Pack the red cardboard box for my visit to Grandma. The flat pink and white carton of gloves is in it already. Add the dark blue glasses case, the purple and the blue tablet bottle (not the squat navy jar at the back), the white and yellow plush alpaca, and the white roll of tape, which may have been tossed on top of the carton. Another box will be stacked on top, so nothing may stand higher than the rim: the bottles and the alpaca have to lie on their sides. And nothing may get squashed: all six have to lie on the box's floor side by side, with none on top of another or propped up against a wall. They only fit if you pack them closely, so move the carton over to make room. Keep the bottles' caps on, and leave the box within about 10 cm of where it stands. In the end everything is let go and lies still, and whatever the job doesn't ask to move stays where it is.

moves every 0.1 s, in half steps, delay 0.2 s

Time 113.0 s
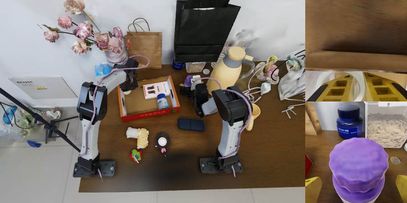C561 R551715403484533593599499517093 L459721397491596528596501528011

R497486516510500503500 L493530492494504502500
R498480513511500502500 L494526494494504502500
R498478513511500502500 L495524491494504502500
R498480511510500503500 L495522491496504501500
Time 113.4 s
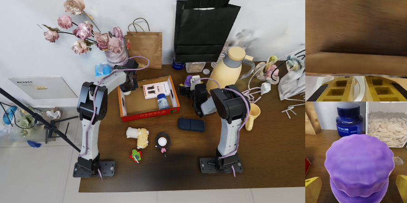C561 R551717404484533593599499517093 L459722397491596528596501528011

R497482510510500503500 L495520493496504501500
R497484510510500503500 L495520491496504501500
R497482510510500503500 L495518491494504502500
R497484510508500504500 L495520491494504502500
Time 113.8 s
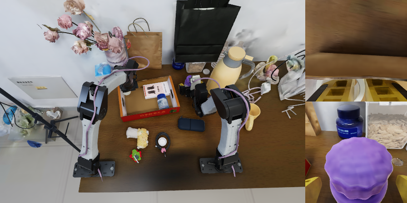C561 R551716405484532593599499517093 L459723397491596528596501528011

R497484510508500504500 L494520489494504502500
R497484510508500504500 L494520489494504502500
R499484509508500504500 L494518489494504502500
R499484509508500504500 L494520489494504502500
R499484509507502502500 L494520489494504502500
R497484510507502502500 L494520489494504502500
R497484510507500502500 L494520489494504502500
